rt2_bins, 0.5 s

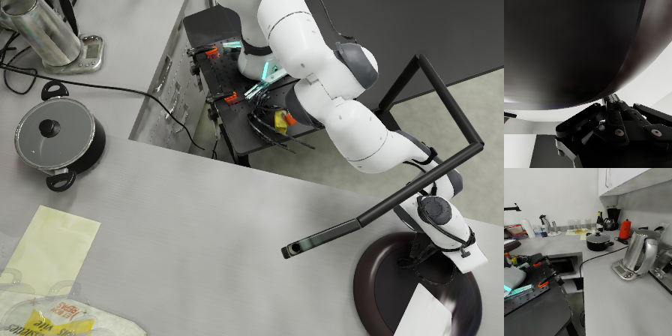R 838 311 39, 53 47 -71, -67 74 -1, 0. Camera 639 -290 1005, -30 13 -95, 38 92 0

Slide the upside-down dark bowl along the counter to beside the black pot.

0 106 94 128 128 128 126 255
